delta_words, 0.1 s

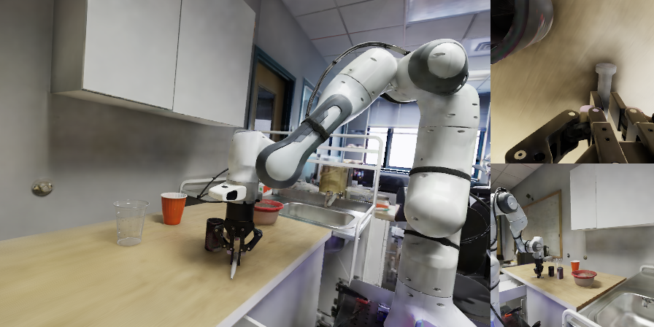R 2 300 628, 1 100 0, 100 -1 -6, 16. Camera 464, 1 6 100, 100 -9 0

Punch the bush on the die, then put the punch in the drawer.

R left 1 up 12 away 2 tipaway 0 close 16
